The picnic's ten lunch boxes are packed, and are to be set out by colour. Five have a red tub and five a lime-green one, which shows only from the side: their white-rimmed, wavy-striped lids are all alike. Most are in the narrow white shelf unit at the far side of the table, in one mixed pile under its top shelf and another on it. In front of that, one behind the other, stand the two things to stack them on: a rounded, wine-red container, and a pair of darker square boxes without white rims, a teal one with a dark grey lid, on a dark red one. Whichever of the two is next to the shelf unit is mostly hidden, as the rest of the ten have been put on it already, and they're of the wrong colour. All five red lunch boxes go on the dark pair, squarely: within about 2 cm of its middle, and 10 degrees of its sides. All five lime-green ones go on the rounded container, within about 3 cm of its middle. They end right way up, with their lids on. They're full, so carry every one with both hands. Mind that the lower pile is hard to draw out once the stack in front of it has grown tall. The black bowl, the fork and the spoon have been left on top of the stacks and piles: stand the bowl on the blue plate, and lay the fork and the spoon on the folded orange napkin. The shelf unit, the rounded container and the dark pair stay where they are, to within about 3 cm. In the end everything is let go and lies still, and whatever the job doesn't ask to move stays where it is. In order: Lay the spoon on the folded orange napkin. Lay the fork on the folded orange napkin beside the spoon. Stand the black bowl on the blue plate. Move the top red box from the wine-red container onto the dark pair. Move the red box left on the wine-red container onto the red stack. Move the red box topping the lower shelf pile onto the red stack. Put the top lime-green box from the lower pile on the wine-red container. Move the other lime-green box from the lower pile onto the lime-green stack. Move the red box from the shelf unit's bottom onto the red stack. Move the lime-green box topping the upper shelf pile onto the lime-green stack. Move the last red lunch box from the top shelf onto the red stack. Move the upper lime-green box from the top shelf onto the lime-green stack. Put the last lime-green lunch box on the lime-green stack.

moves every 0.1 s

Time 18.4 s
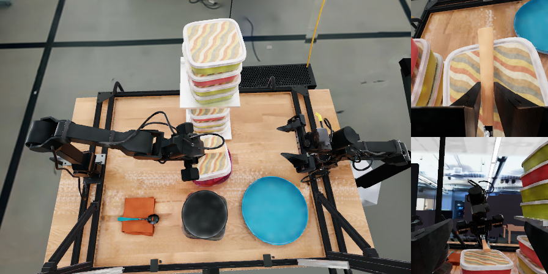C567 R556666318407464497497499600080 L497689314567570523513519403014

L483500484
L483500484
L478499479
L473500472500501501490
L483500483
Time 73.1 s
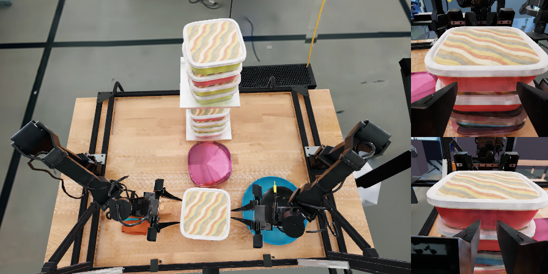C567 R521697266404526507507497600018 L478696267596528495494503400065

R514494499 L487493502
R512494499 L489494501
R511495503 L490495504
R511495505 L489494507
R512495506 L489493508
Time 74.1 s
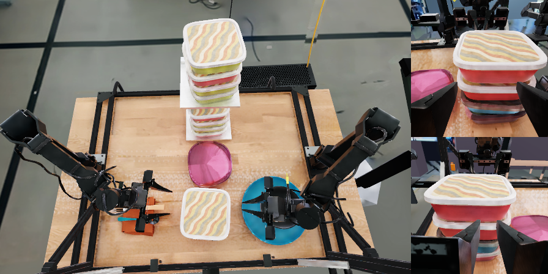C567 R529693272404526508507497600018 L470691273596527495494502400065

R503499515 L499498513
R502499512 L499499510
R501500512 L500500510500499500500
R501500514500499500500 L501499512
R501501515 L501499514
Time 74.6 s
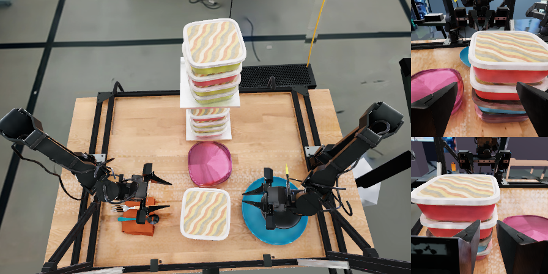C567 R530692279404526506506498600018 L470691280596527497496502400065

R502501515 L500500514
R502500515 L500500513500499500500
R501501515500499500500 L501500513
R501501515 L501500513
R501501511 L501500511
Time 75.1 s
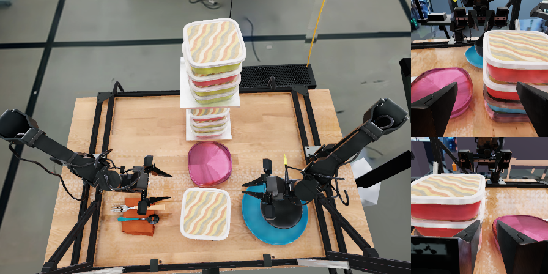C567 R530692286404526505504498600018 L470691286596528498497501400065

R501501511 L500499510
R501501514500499500500 L500499511500499500500
R501500516 L501499513
R502500514 L501500514
R502500514501499500500 L501499514
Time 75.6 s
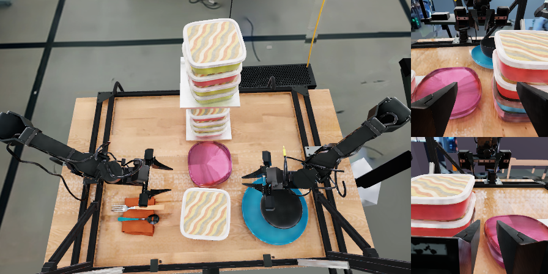C567 R531692293404526504504499600018 L470691293596528499498501400065

R501501515 L501500513500499499500
R501502515 L501500514
R501500511500499500500 L501499511
R501501512 L500499510
R501501513 L500499511500499500500
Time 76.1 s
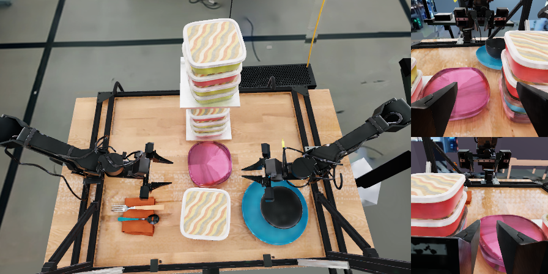C567 R531692300404526503503498600018 L470691299596527500499501400065

R502501515500499499500 L501500513
R502500515 L501499513
R501501515 L501499514
R501501514500499500500 L501499513
R502501515 L501499513500499500500
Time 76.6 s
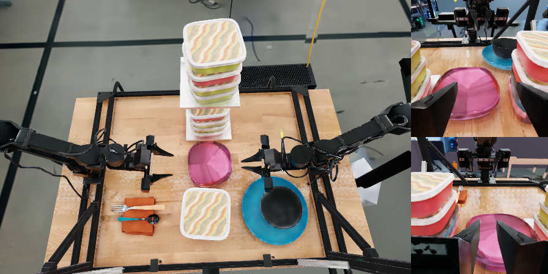C567 R531692307404527502502499600018 L471691305596528501501500400065

R501501511 L500500510
R501501511 L501499510
R501501513500499500500 L501500511
R501501515 L501500513
R501501515 L501499513500499500500
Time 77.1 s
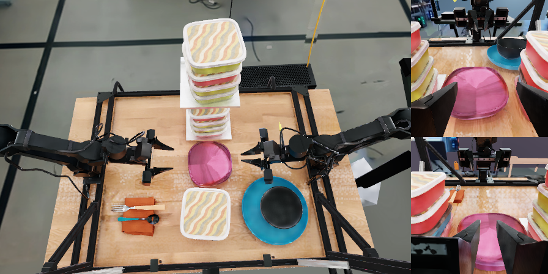C567 R531693314404527500500500600018 L471691311596528502502500400065

R502500514500499500500 L501499514
R502500514 L501499514
R501501514 L501499513
R501501512500499500500 L501499509
R501500511 L501499510500499500500
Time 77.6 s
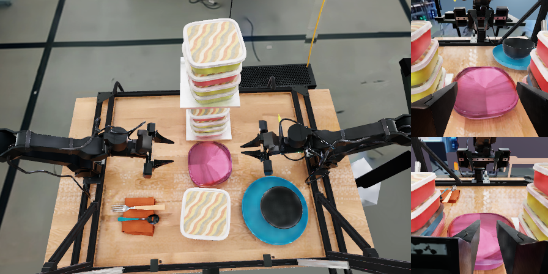C567 R531693321404527499500501600018 L471691317596528502503499400065

R501501513 L501499511
R501500514 L502498513
R501500514500499500500 L502498514500499499500
R501500514 L501499513
R501500515 L501499513
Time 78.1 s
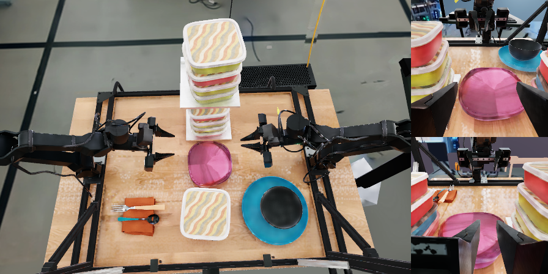C567 R532693328404527498499501600018 L471691324596528504504499400065

R501500514500498500500 L501499514
R501501511 L501498510
R501500511 L501499510500499500500
R501500513 L501500511
R501499515 L501499513
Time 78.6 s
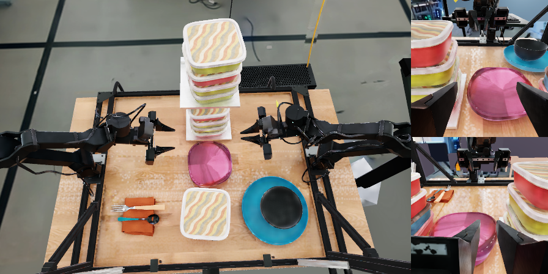C567 R532693334404527497498502600018 L471691329596528505505498400065

R500500514 L501499513
R500501514500499500500 L502499514501499500500
R501500514 L502499514
R501499515 L501499513
R501500512 L501499510
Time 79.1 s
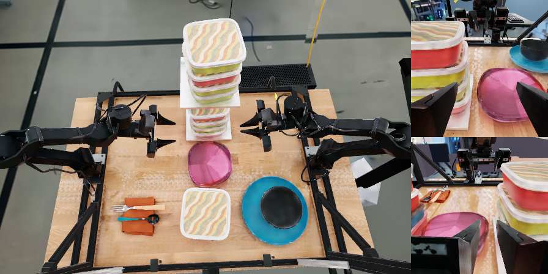C567 R532693341404526496497503600018 L471691336596528506506499400065

R500500511500499500500 L501498510500499500500
R500501512 L501499512
R501500515 L501499514
R501500515500499500500 L502499513
R501500515 L502499513500499499500
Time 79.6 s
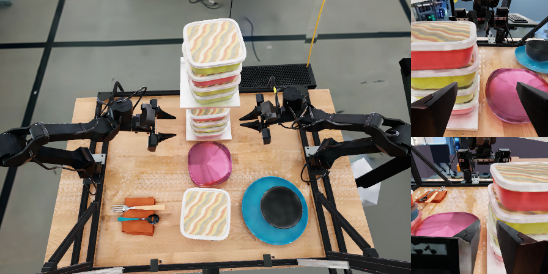C567 R532693348404526495495503600018 L472691342596528507507498400065

R501501514 L501499514
R501500514500499500500 L501498514
R501501511 L501498511
R501500511 L501499510
R501501513500499500500 L501500512500499500500
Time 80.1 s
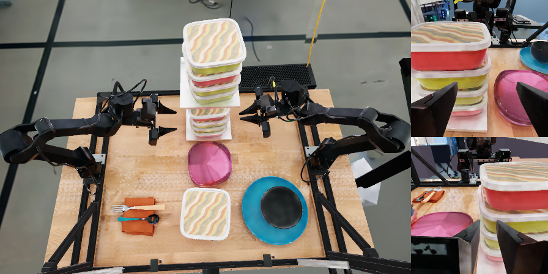C567 R532693355404526494494503600018 L472691348596527507508498400065

R501500516 L501499514
R501500514 L501499514
R501500513500499499500 L501499513500499500500
R501500512 L502499512
R501500511 L502499510
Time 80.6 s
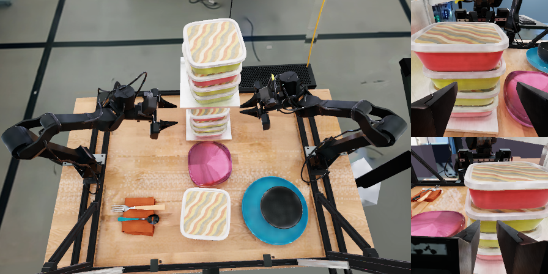C567 R532693361404526492493503600018 L472691354596527509510498401065

R500500510 L501499509
R500500509 L501498508
R501501508500499500500 L500500508
R501501507 L501499507
R500499506 L501499506500499500500
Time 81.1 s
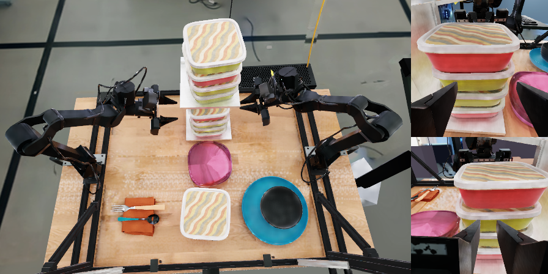C567 R532693366404526492492503600018 L472691358596527509510498401065

R500500506 L501500505
R500500505 L500500505
R501500505 L500500505
R501501505 L501499505
R500500505 L501499504
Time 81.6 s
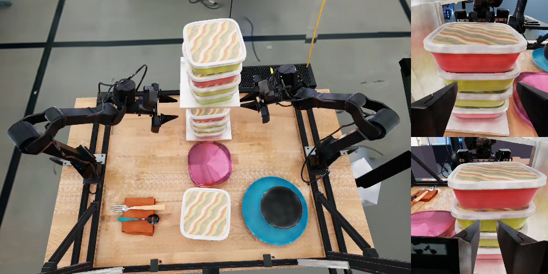C567 R532693368404526491492503600018 L472691360596527510511497401065

R500500505 L501499505
R500501504 L501499504
R500501504500499500500 L500499504
R500500505 L500499504
R501500504 L500500505
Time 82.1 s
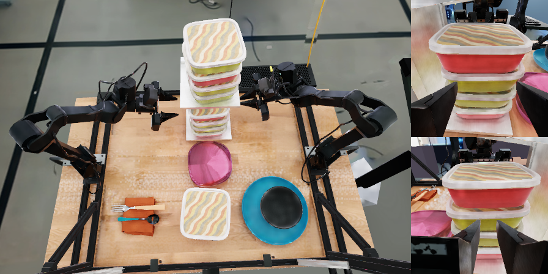C567 R532693370404526491491503600018 L472691362596527510511497401065

R501500505 L501500504
R500500504 L501500504
L500499503
hold
hold
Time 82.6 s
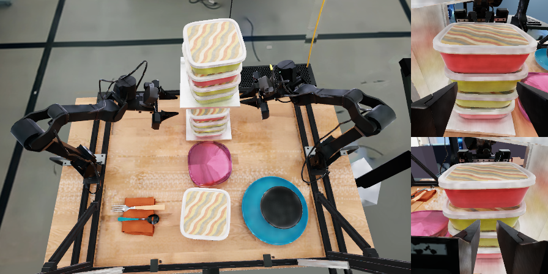C567 R532693372404526491491503600018 L472691364596527510511497401065

hold
R494500499 L505499500500499500500
R488500499500499500500 L509499500
R485500499 L512499500
R486499500 L511499501
R490500500 L508499501
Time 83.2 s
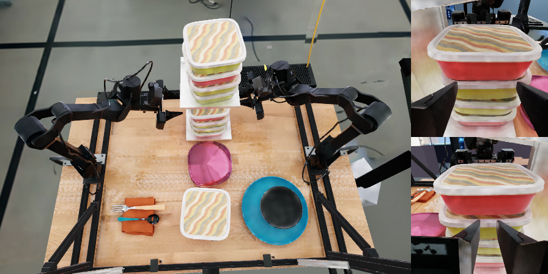C567 R527693371404526490490503599018 L477690364596527510511498401065

R490500499 L507500501500499500500
R490500499499499500500 L508499500
R490500500 L508499501
R491500500 L507499501
R492500500 L506500501500499500500
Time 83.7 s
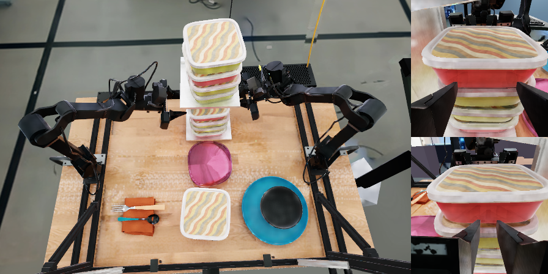C567 R522693371404526489489504599018 L480690364595528511512498401065

R493500500 L506500500
R494500500 L505500501
R495500500 L504499501
R496500499 L503499500
R496499498 L503498500
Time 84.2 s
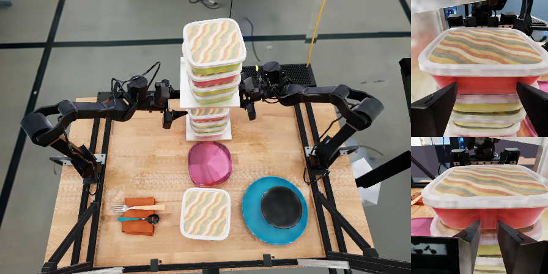C567 R520693370404526489489504599018 L482690364595527512513498401065

R496499498 L503499499
R498491500 L502491499
R499483499 L501483499
R499486499 L501486500
R499493499 L501494499
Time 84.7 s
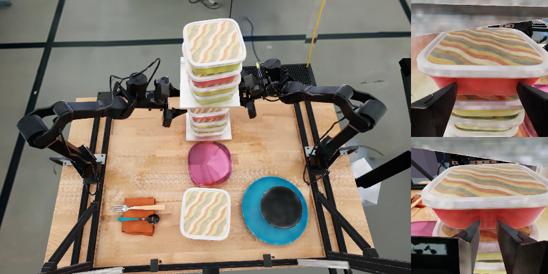C567 R519690371404527489490505599018 L482686364595528512514498401065

R498498498 L502499499
R498498498 L502498500
R499498499 L502498499
R499498498 L501498499
R498498498 L501498499
R498498498 L502498499
R498497493 L501498494
R498497487 L501497489
R498497483 L500497485
R498497483 L500496485
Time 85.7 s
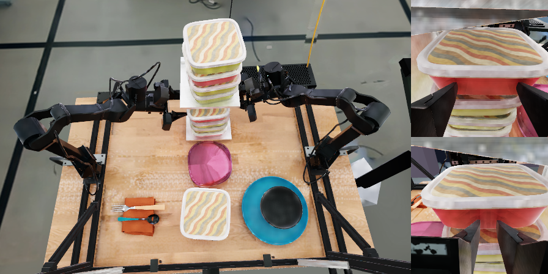C567 R519689366404527490490504599018 L482686360595528512513498401065

R498496483501500501500 L500496486500501499500
R498495484 L501496486
R499496484 L501497486
R498496484500501500500 L500497486501501500500
R498496484 L500497486
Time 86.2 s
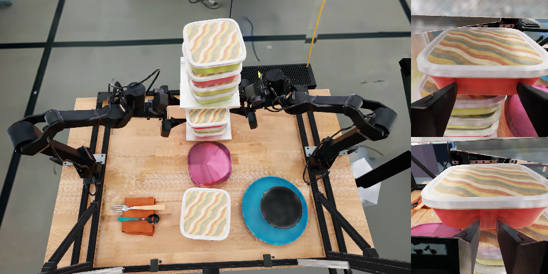C567 R519688359404527491492504600018 L482685353595528511512498401065

R498497484 L500497486
R498497484 L500497486500501499500
R498496484 L500496486
R499496488501500501500 L501497490
R499496489 L501497490
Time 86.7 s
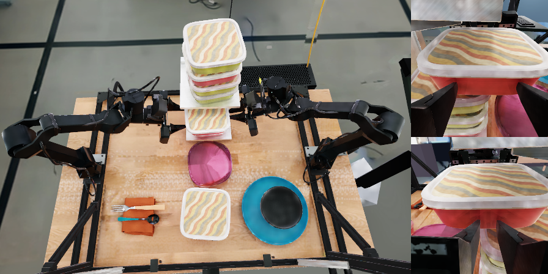C567 R519688352404528492493503600018 L482684347595528510511498401065

R498496486500501501500 L500497488500501500500
R498495484 L500496486
R498496484 L500497486500501500500
R498496485 L501496485
R499496484501500500500 L500497486
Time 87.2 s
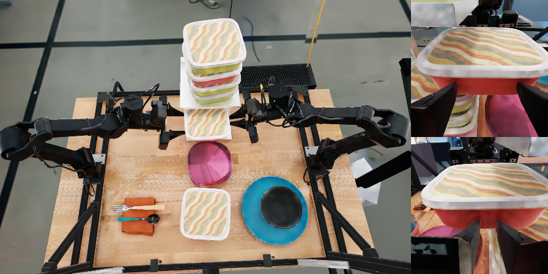C567 R519687345404528493494503600018 L482684340595529509509499400065

R499495484 L500497486500501499500
R498496488 L500497490
R498497489500501501500 L501498490
R499496486 L501497488500501500500
R499496484 L500496486
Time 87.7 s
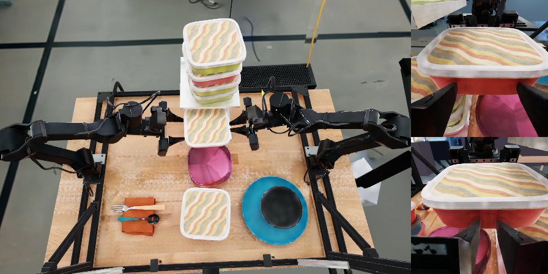C567 R519687339404529495495502600018 L482683335596529507508499400065

R498495485 L500495486
R498495485500501501500 L500497486500501499500
R499495485 L500497486
R499495484 L500497486
R498496489 L501497490
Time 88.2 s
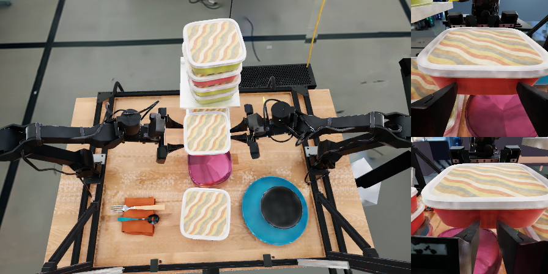C567 R519686331404529496496502600018 L482682328596528506507499400065

R498496489 L500498490500501500500
R499495487500501501500 L500497488
R499495485 L500497485
R498495485 L500497486
R498495485 L500496486500501499500
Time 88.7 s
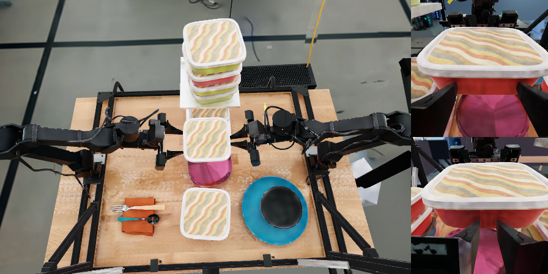C567 R519685325404529497497501600018 L482682321596529505505500400065

R498495485501501501500 L500497486
R498494485 L501496486
R499495489 L501497490
R499495490 L501497490500501499500
R498494487500501502500 L500497489
